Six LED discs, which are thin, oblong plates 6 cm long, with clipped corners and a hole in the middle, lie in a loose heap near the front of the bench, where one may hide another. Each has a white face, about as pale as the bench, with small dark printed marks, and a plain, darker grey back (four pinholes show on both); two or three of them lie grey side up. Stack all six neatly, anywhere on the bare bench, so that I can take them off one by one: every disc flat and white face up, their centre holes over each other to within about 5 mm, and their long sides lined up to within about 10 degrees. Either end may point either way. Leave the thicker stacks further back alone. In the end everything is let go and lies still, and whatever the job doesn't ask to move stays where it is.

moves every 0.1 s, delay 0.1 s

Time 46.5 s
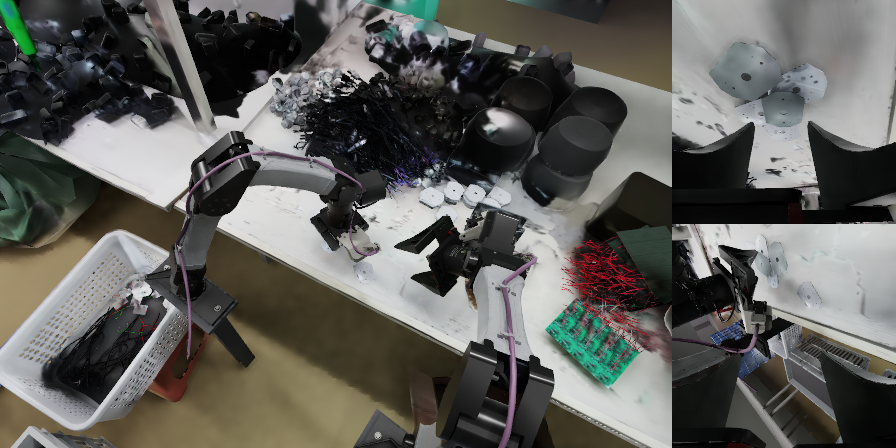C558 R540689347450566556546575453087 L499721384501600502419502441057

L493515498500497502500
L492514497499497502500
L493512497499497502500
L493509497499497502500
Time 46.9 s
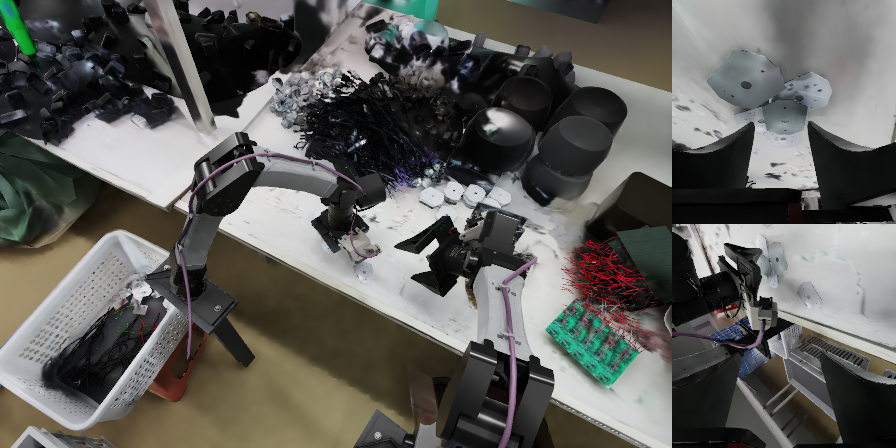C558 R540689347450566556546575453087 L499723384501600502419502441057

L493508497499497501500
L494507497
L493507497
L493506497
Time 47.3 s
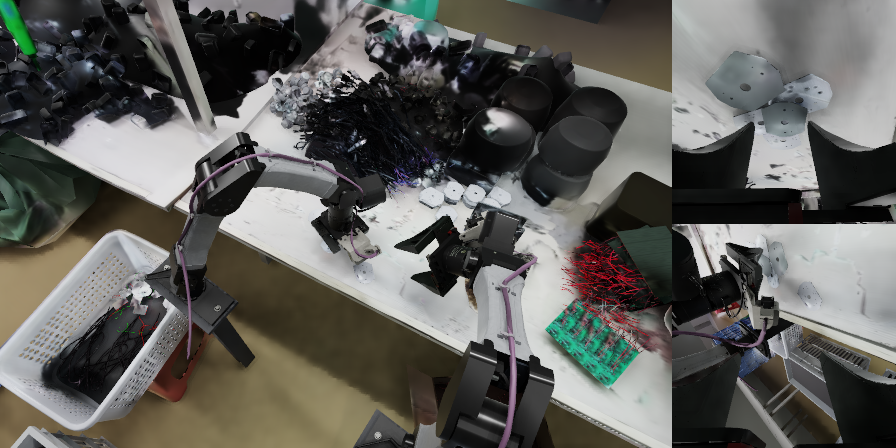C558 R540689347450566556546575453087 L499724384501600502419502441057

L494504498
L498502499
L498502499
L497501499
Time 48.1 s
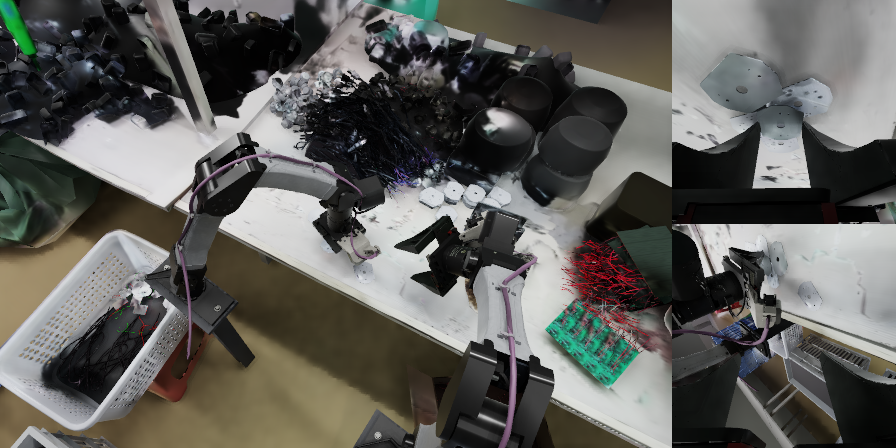C558 R540689347450566556546575453087 L498725384501600503421502439044

R498499502502498502500 L502493500499500501493
R495498504504497503500 L507484503499501501493
R493498505506496505500 L510472504499498500490
R492500504505495506500 L519463507501495496490
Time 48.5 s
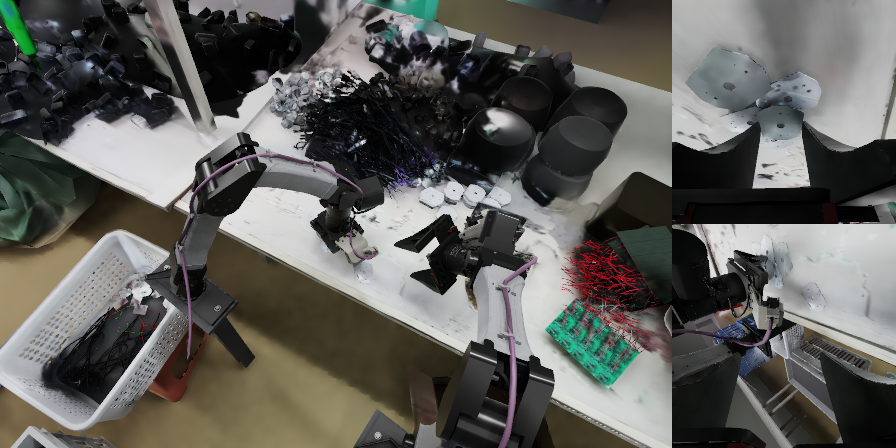C558 R539688349448563558546578457087 L496723383496600501421497439044

R490503502504494507500 L519461505501495486490
R489506501503494507500 L517462502500497479490
R488508501503495507500 L514459497499499474490
R488510499502495507500 L514456494498499471490
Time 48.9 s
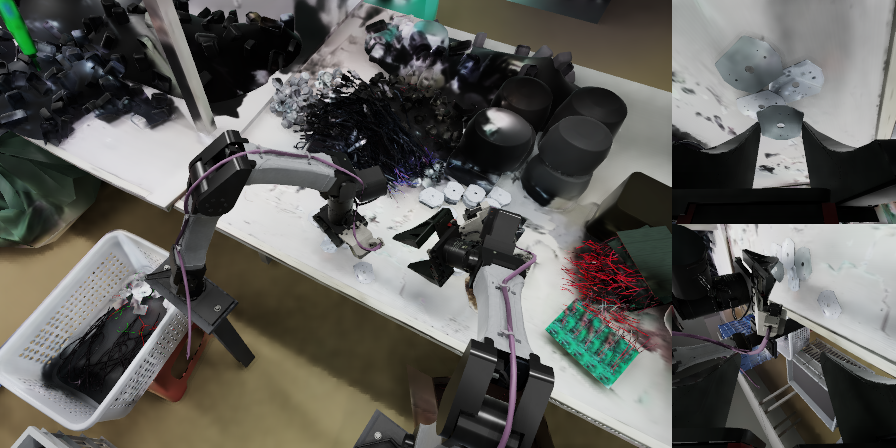C558 R538684352443554562544583468087 L499715383505600501423504437044

R486512497501494508500 L512461493497499471490
R486513497500494508500 L510467493496500473490
R485514497500494508500 L509470492494500474490
R485514497500495508500 L509471492494500474490
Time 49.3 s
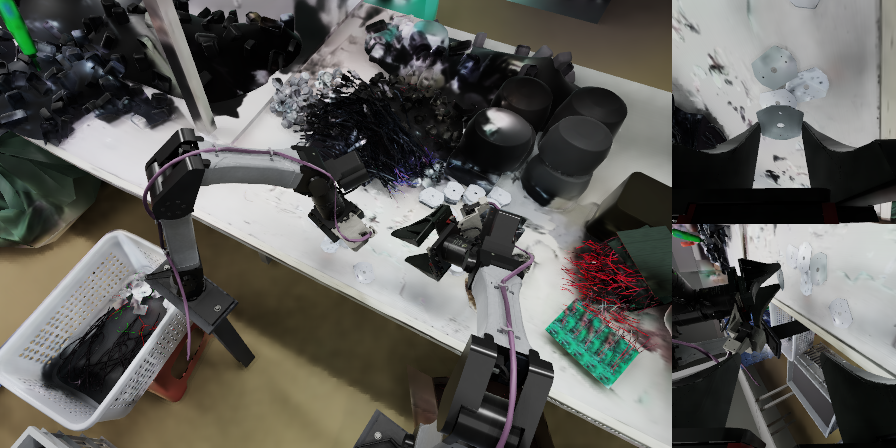C558 R537683354439546564542588477087 L502707380534594499427525436044

R484514497500495509500 L509471492493500473490
R483514497500494509500 L509472491493501473490
R482514497499494509500 L509472490491501474490
R482514496499494509500 L509473489491502475490
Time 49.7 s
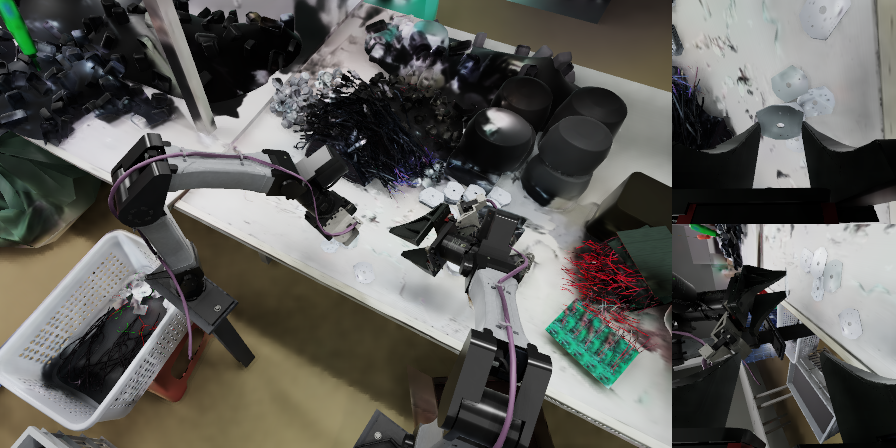C558 R535682356434537565539591487087 L504702377557582494436540435044

R482514496499494509500 L509472489489502475490
R482514496499494509500 L508472489489503475490
R482515496498495509500 L507472488487504475490
R482516496498495509500 L507472487486504476490
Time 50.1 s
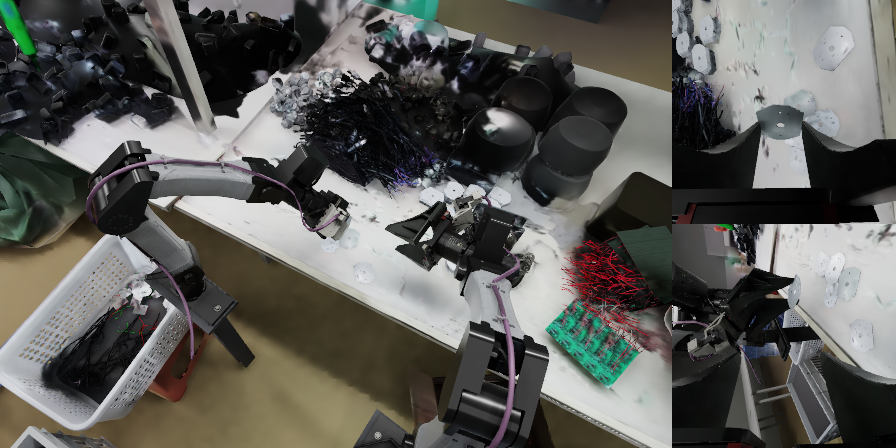C558 R532680358430528565535594497087 L507697374576563487447550432044

R483516496497495509500 L506472486484506477490
R483516496497495509500 L506473485483507479490
R483516496497495509500 L505473485481508481490
R483517496497495509500 L505474484480509482490
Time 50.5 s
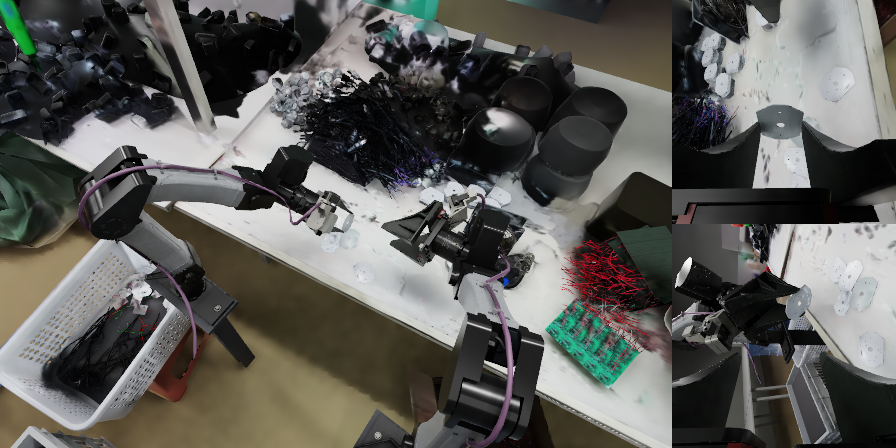C558 R530679360426518565530595508087 L510692371588541476456552427044

R483518496496495509500 L504476484478511485490
R483518496495495509500 L503483483476512490490
R486518495493497508500 L500490488481510496490
R487518495493497508500 L500491489482510498490
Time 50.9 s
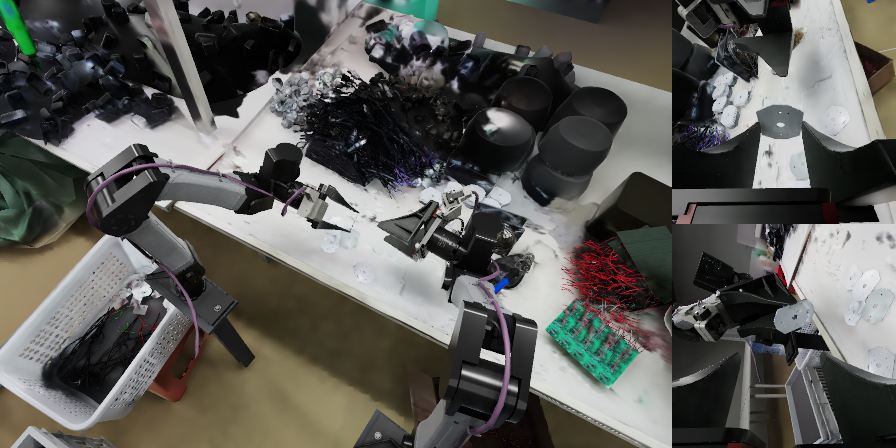C558 R527679361423509563525595517087 L512686367591519462458545422044

R488517496494498507500 L502488492485509496490
R488518496494497507500 L502488493485509497490
R489518496492498506500 L499493495488506500490
R489518496492498505500 L500494496489506501490
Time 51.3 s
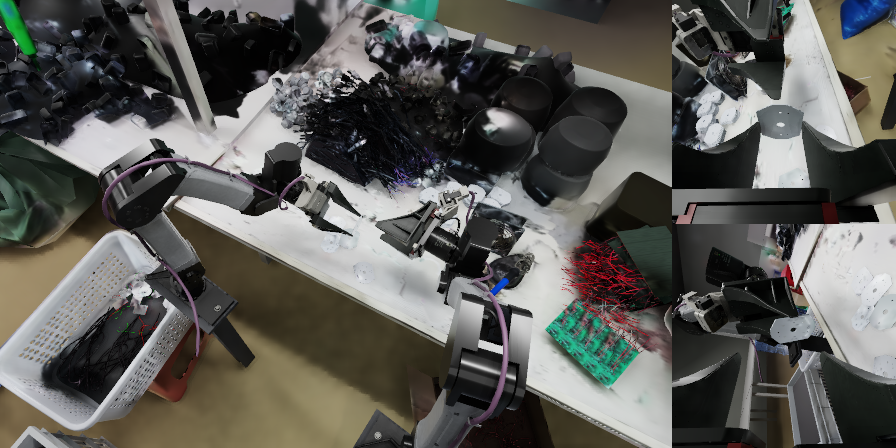C558 R525679362421504561521595521087 L513683364587509452452536420044

R489517497494498505500 L502492497490507499490
R488517498496498505500 L504492498488508499490
R489519497494498505500 L504492499488507500490
R490519496492499505500 L502493501491504502490
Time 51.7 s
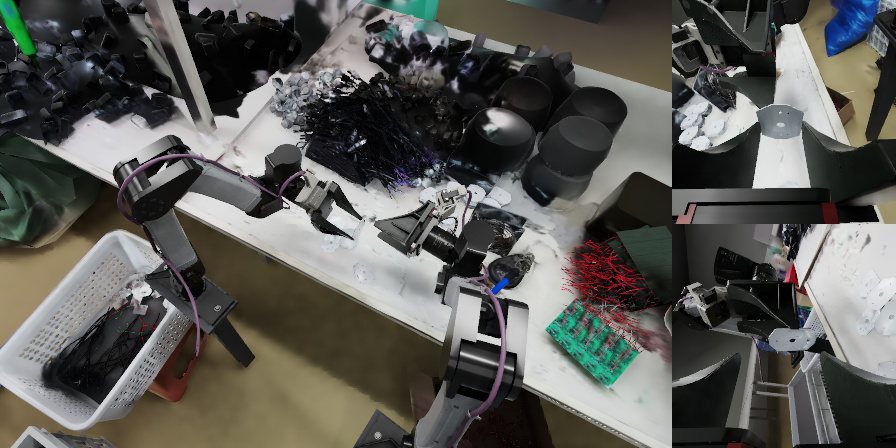C558 R524678362420500560519595524087 L514683361583502445446529421044

R492517496492499504500 L501492504495502501490
R492517496493500503500 L503489506
R492517496493500502500 L504489508
R493517496494500502500 L504490509501499497490
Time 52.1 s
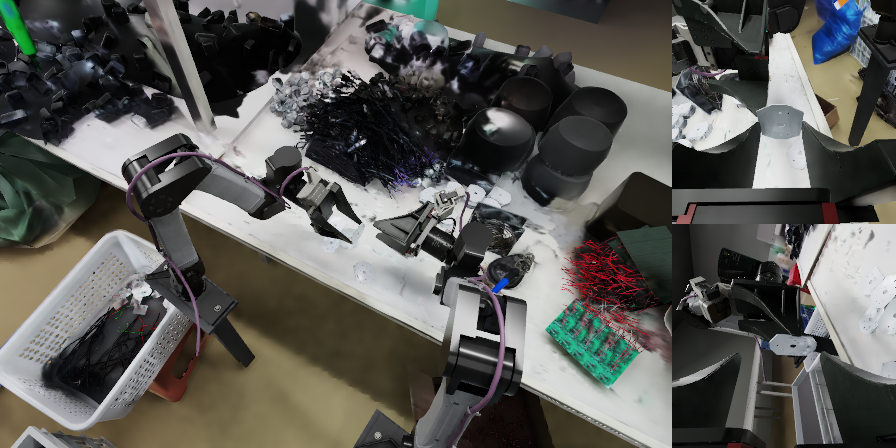C558 R523679362420499559516596523087 L513683360581501442443521421044

R495514498495500501500 L504490508502499497490
R498508500497501501500 L503493505
R499503501 L502496503
L501498502
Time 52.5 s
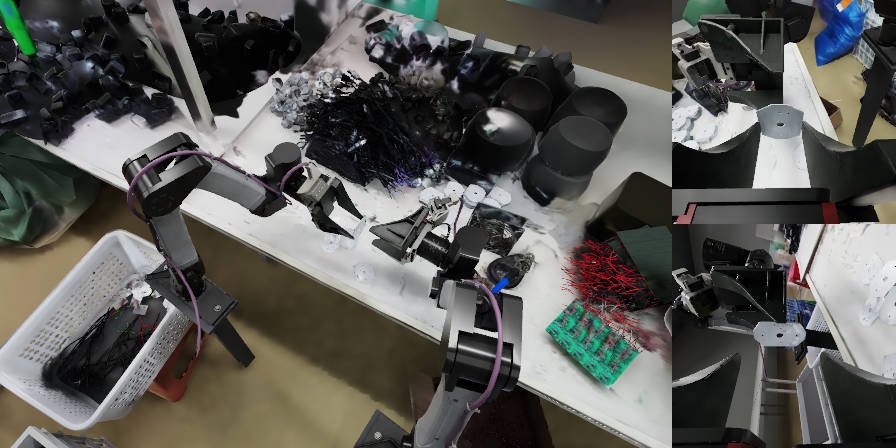C558 R522683361419501558515597519087 L514681362581499442444523421044

hold
hold
hold
hold
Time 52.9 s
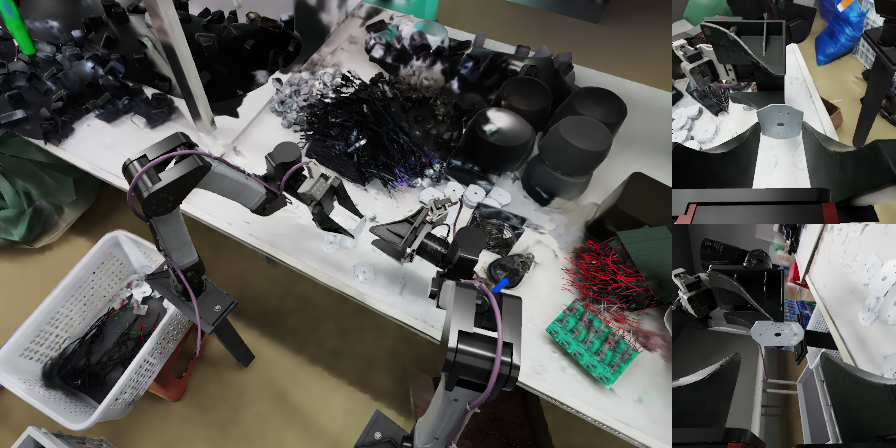C558 R522683361419501559515597518087 L514681362582500442444523421044

hold
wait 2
R495497504
R491495507499501500500
R491493509
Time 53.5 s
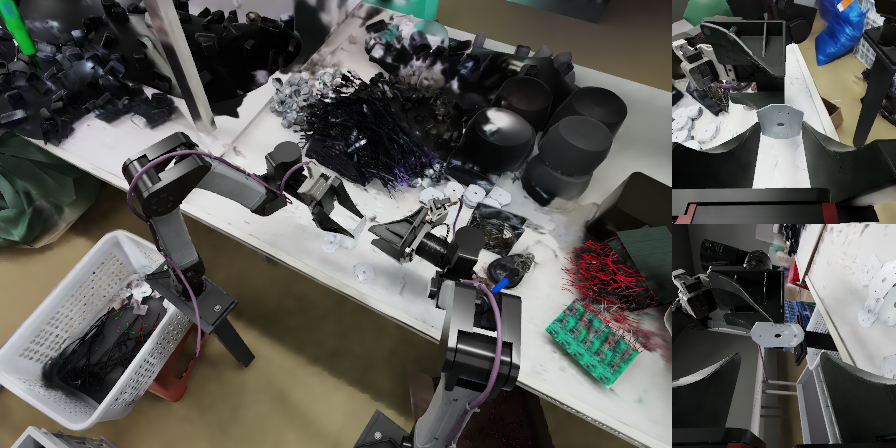C558 R521683361419501559515597518087 L514681362582500442444523421044

R493493510
R495491511
R494491511503501499500
R496491510
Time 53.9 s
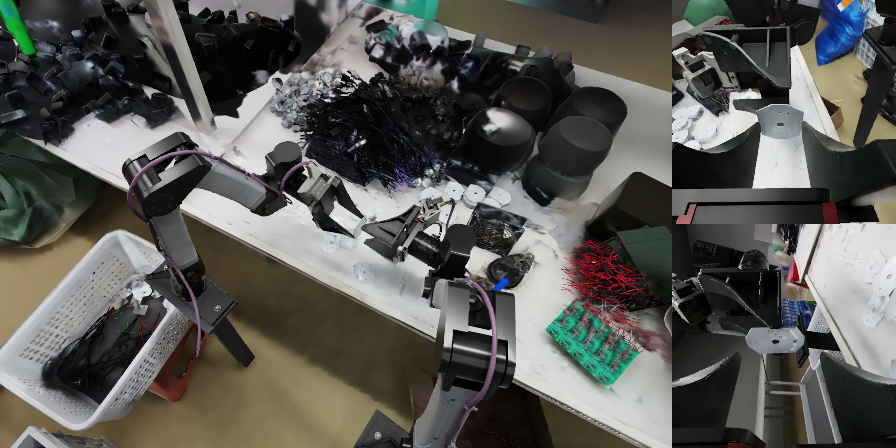C558 R517684362420502559514598515087 L514681362582500442444523421044

R496493510
R496494510
R495494510
R497493509
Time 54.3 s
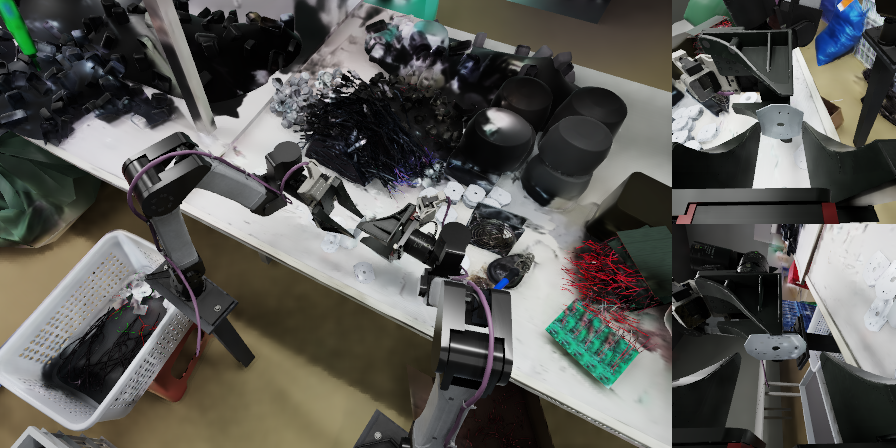C558 R515684363420503560514598515087 L514681362582500442444523421044

R500492508
R502492507
R502492507
R501492507
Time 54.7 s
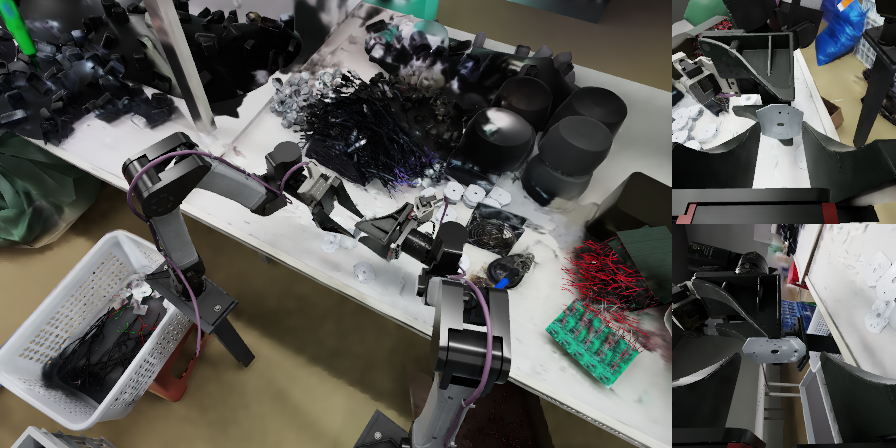C558 R514684364420503560514598515087 L514681362582500442444523421044

R501492507
R501494505
R501497502
hold
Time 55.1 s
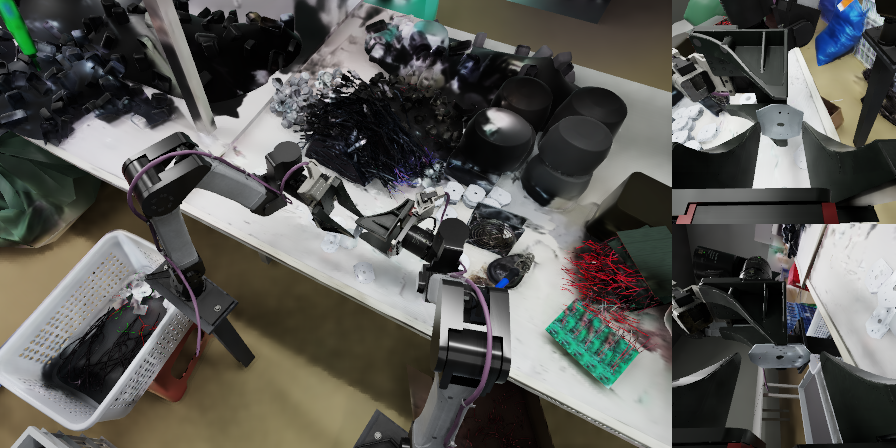C558 R515683365420502560515598517087 L514681362582500442444523421044

hold
hold
R500500500500500499468
R500500500500500499468
R500499500501500499482
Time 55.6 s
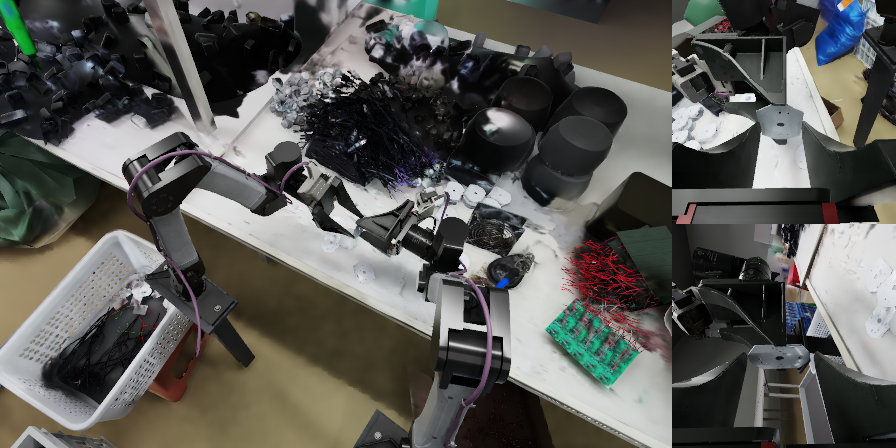C558 R515683366420502560515598516068 L514681362582500442444523421044

R500498500502500499492
R500499500502500499492
R500499500501500499492
L500499500500500500520
L500499499500500500520
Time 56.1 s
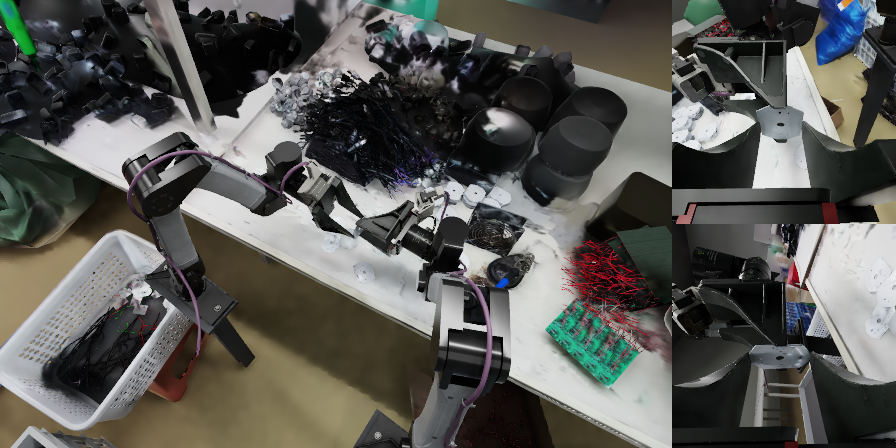C558 R515683366420503560515598516064 L514681362582500442444523421046

L500499499500500500514
R500498499
R500497499
R500497499
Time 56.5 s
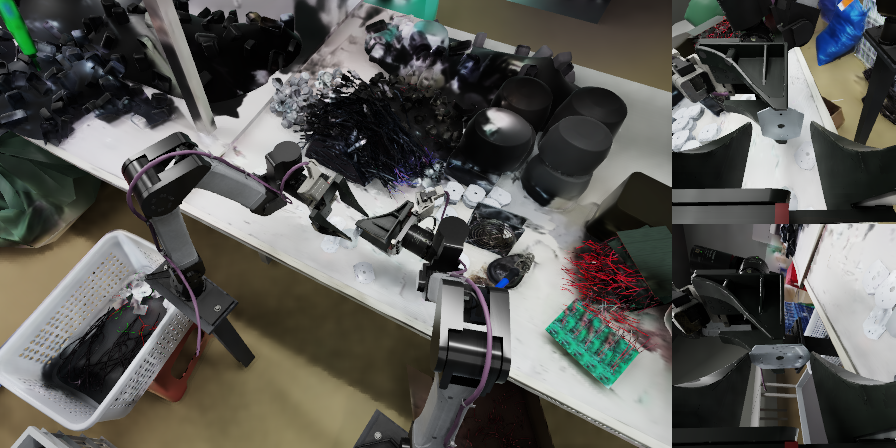C558 R515683366420503560516597517064 L514681362582500442444524421063

R506499495499502501490 L494502505500498501500
R512500491498503501490 L488503510500497503500
R516505487492508500490 L483508516501492507512
R519509486487514499490 L481512518502488510511
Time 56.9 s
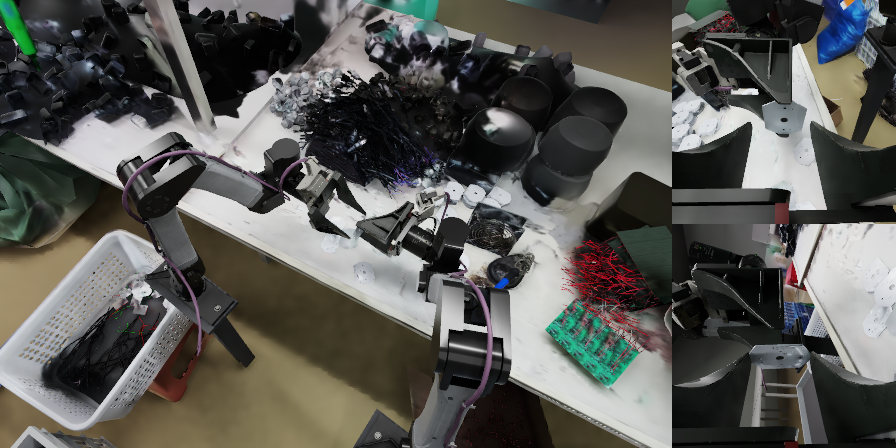C558 R516684365421504561516598514064 L513681364583502445445519418065

R517512488485516496490 L484513518505487512506
R515514492485515494490 L487516521507486513500
R513516495485514492490 L492514523508486514500
R512517497484513492490 L495510525510487513500
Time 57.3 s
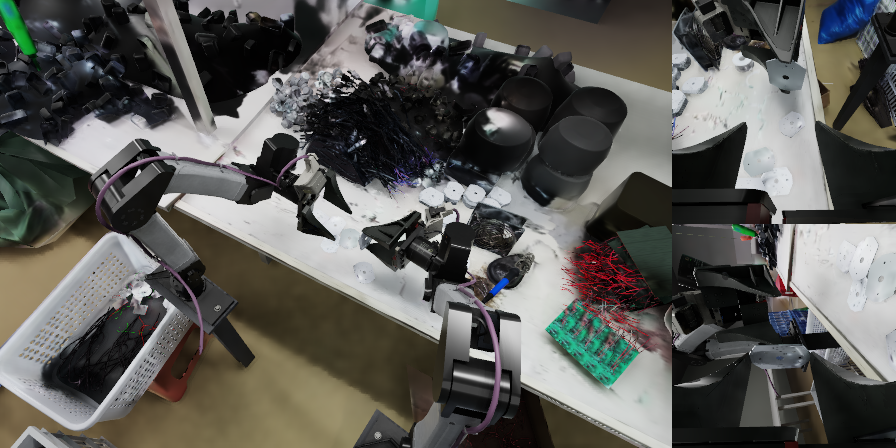C558 R519687361429520568518598490064 L506687367587518454453504412074

R511517498484512491490 L496509525510488515500
R509514500484511490490 L496510525509489516500
R509509504486511489490 L496511524508490517500
R506504506487510489490 L496512523507490518500
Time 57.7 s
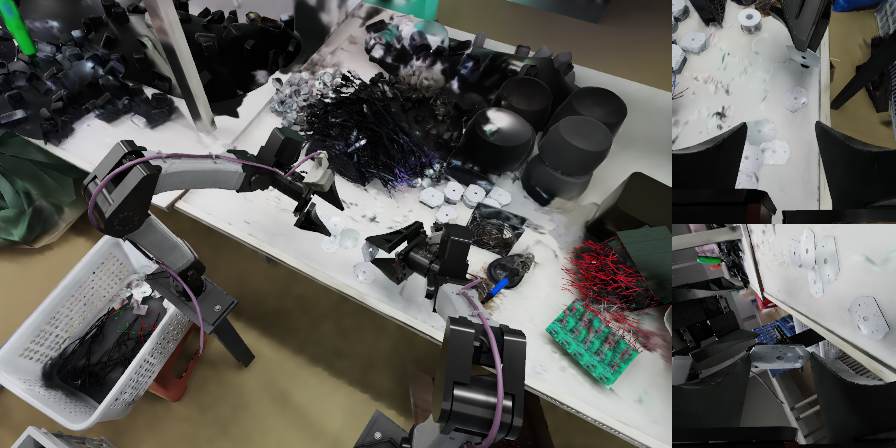C558 R522695358440544567522590461064 L503690372586538465463497407074

R505505506487509489490 L496515522506491519500
R505507505486509489490 L496519520505491520500
R505508505485509489490 L496523519504492522500
R506508506484509489490 L495524517504492523500
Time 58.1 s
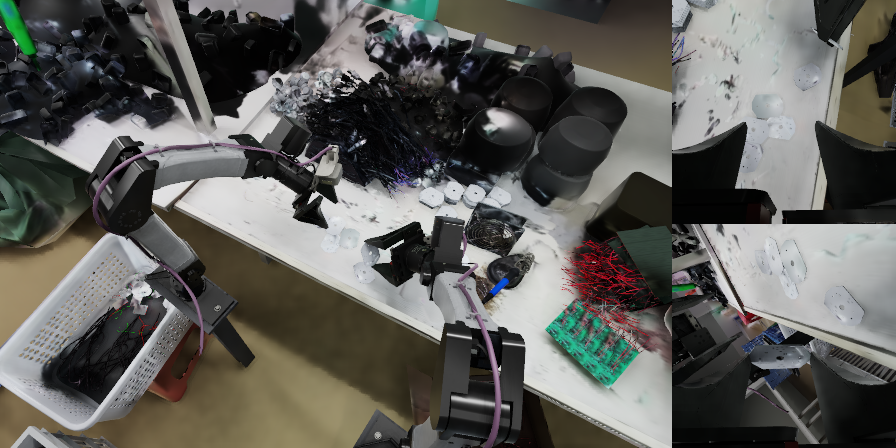C558 R523699357451563560526577441063 L500692378579556475474493404074

R505510507484510490490 L497523516504493522500
R505516507482511490490 L496523515504493522500
R505522505480512490490 L495523515503492523500
R505523505479512490490 L494523514503491524500
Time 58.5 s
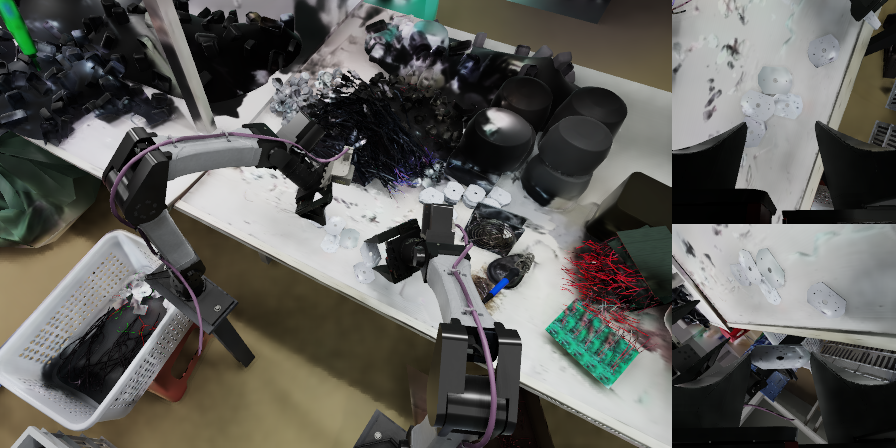C558 R523701356463579549530561426063 L498696383565574483484491402074

R505521506480512489490 L495524513503491524500
R505520506480512489490 L495524513503491524500
R504520506480512488490 L494524513503490524500
R504521506481513488490 L493524514503490524500
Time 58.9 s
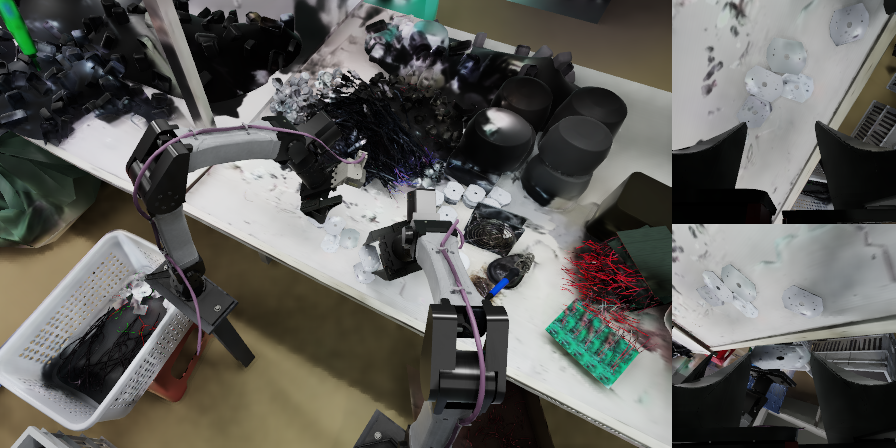C558 R523705356475592531529538412063 L495701387546588489494490401074

R504521505481513487490 L493523513504490524500
R505522504481513487490 L493523513504490524500
R505521505483512487490 L494523512505491523500
R505520506485511488490 L495521511505492521500
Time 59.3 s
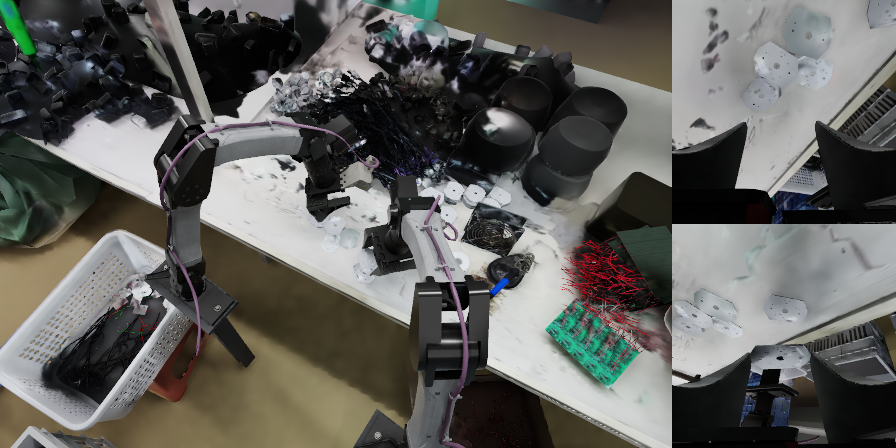C558 R523709355489599511524514404063 L493705391525597495506493400074

R505518504487510489490 L495519508504493518500
R503518504492508493490 L496517506504494516500
R502518503496506495490 L496517505503495514500
R500518501498504497490 L497517504503496514500
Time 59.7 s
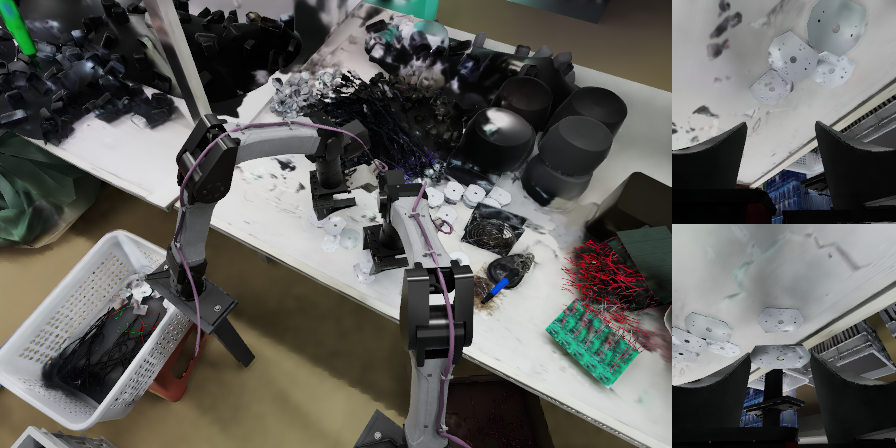C558 R524712356498600500518501402063 L492708394509600499513498401074

R499519500498503498490 L496517504503496514500
R499519499497503498490 L497516503502497512500
R500519496496503499490 L498514501501498508500
R501519495495503499490 L499512499501499506500
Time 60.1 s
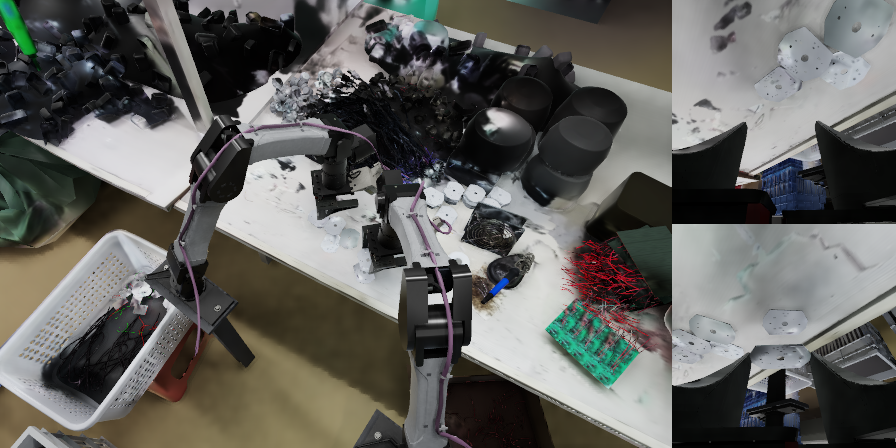C558 R523712357499600502517502402063 L491710396499600502517502401074

R501518494495503499490 L499511497500499504500
R501518494495502499490 L499511497500500504500
R501518494495502499490 L499511496499500504500
R501515494496502499490 L499510496499500504500
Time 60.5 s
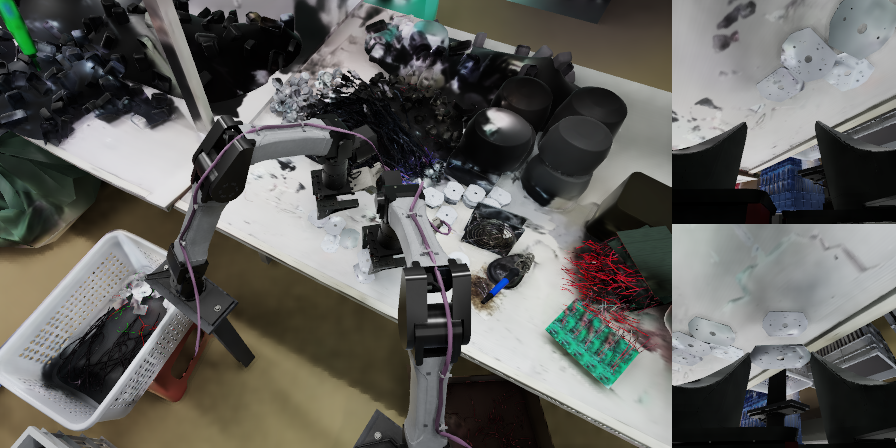C558 R523714357499600501517501401063 L491711396498600502518503402074

R500509496497502499490 L500507498
R500503499 L500502499
hold
hold
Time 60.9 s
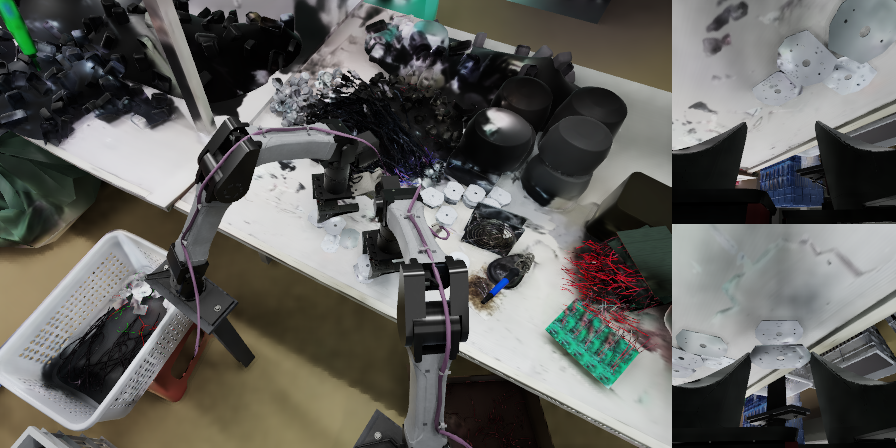C558 R523717356500600498515498401063 L491713395495600502518503402074

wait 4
R498506501
R497510501
R496514500
R496514497
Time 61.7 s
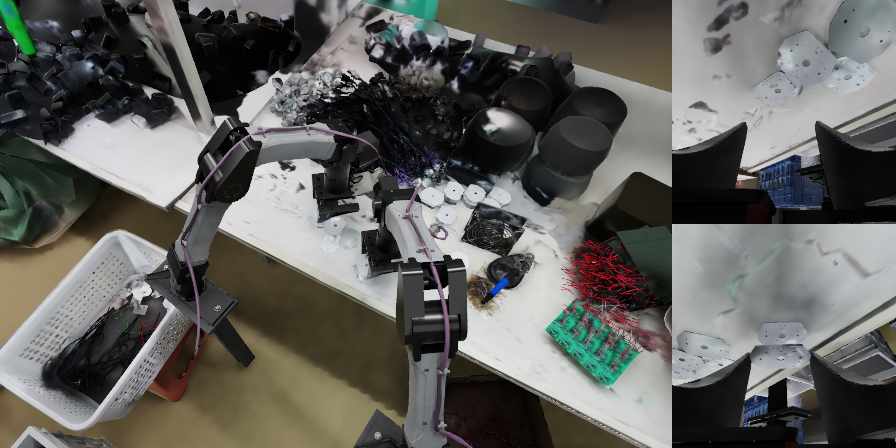C558 R523719357500600498515498401063 L491713395495600502518503402074

R497513497
R498511498
R500511498
R500511498
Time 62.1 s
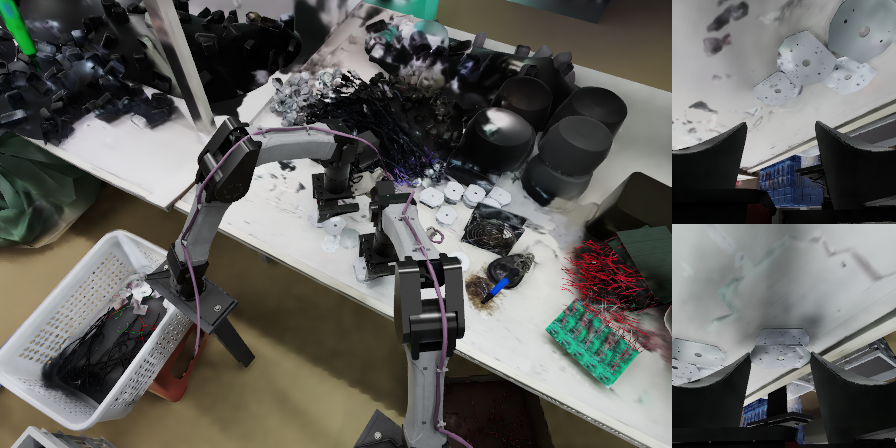C558 R522722357500600498515498401063 L491713395495600502518503402074

R500510498
R500507498
R500504498
R500503498
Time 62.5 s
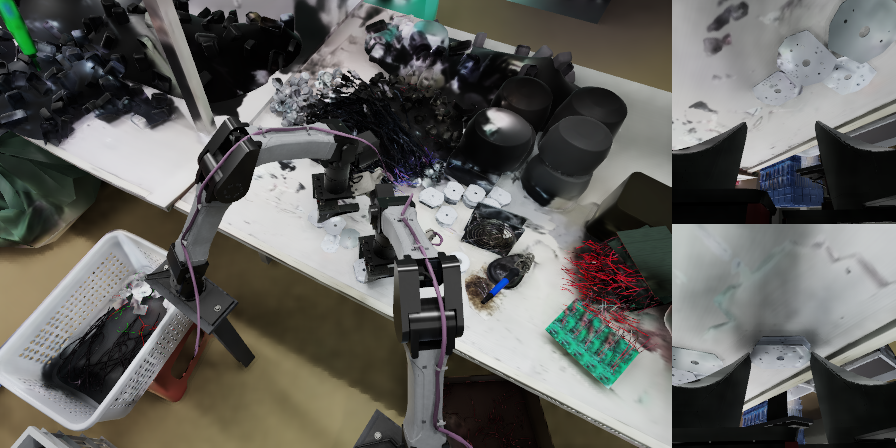C558 R522725356500600498515498401063 L491713395495600502518503402074

R500503498
R500502498
hold
hold
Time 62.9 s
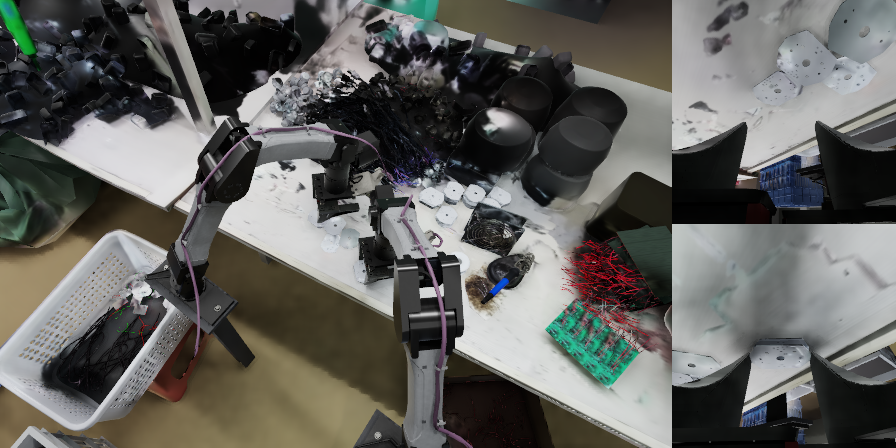C558 R522725356500600497515497401063 L491713395495600502518503402074

hold
R500499500501500500520
R500499500501500500520
R500498500500500500514
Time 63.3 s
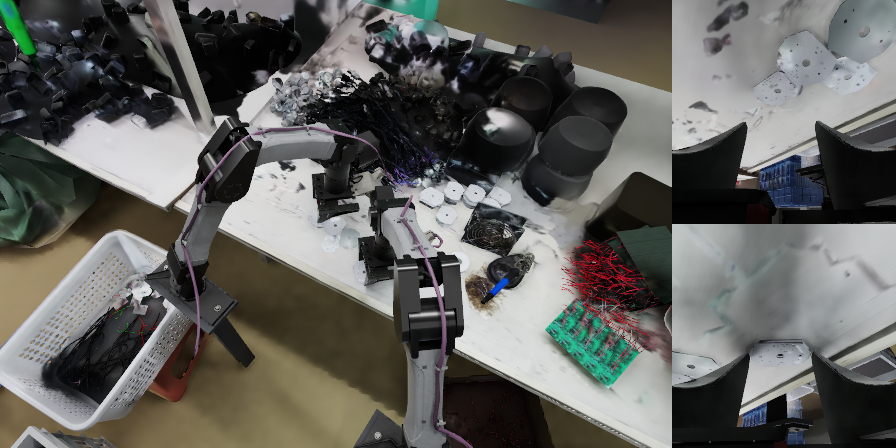C558 R522726356500600497515497401075 L491713395495600502518503402074

R500498500
R500498501
R500498501
R499489506
R499481511
R498470515502494500500
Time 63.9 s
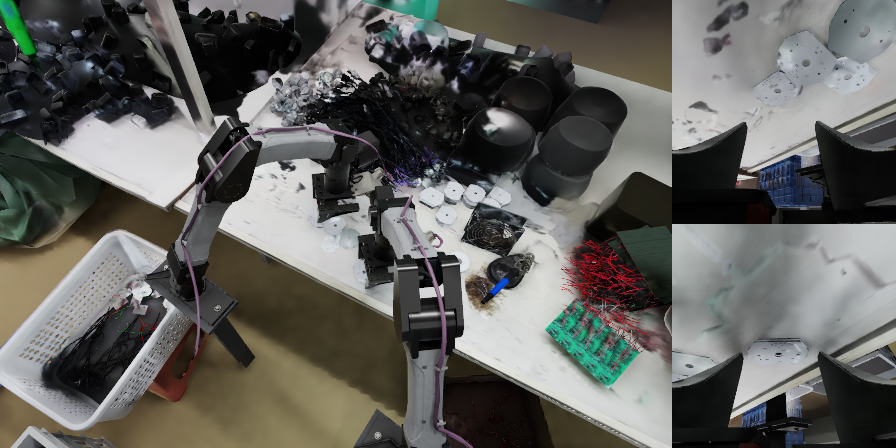C558 R522724356500600496515496401082 L491713395495600502518503402074

R498465515503488500500
R504464502503485499500
R509465492504485498500
R514462483503486497500
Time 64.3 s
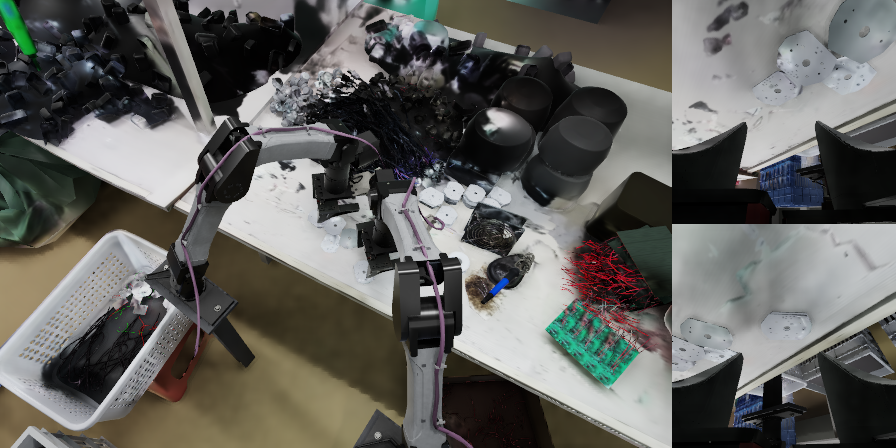C558 R522715358501600496522496403082 L491713395495600502518503402074

R512463488505490498500
R515464484506490498505 L508497495500504500500
R519469475504490497505 L516494490500509500500
R523468469503489496500 L523494486500512500500
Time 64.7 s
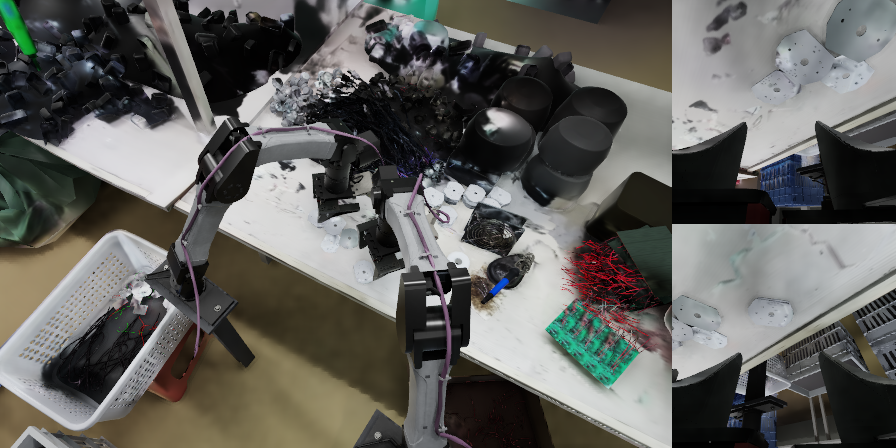C558 R524707352504600499532498405085 L492712394495600502516503401074

R520473480504492497500 L515500490499510501500
R522473479504491497500 L518505488499512501500
R523476474503489496500 L523508485498515502500
R523477473502489496500 L525508483498516501500
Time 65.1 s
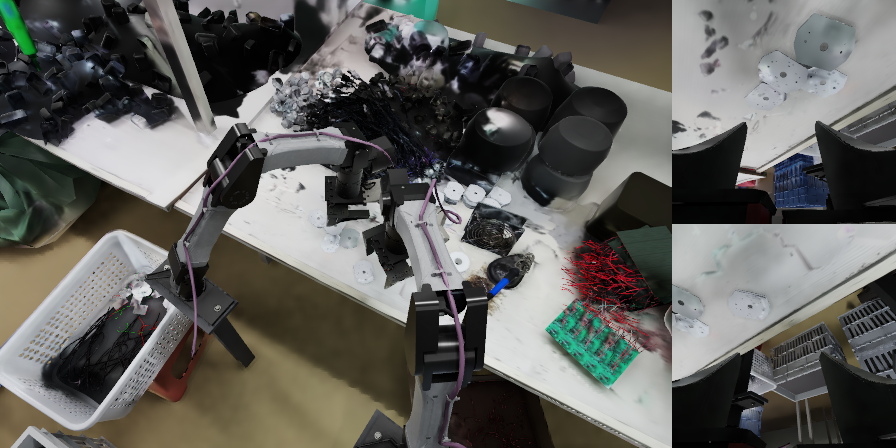C558 R528700345507600501540499408086 L499710390496600503505503400074

R521477477503490496500 L523512484499516501500
R518480480503491497500 L517514489499514501500
R517484481502492497500 L514514492499512501500
R515486483502493497500 L512514493499510501500
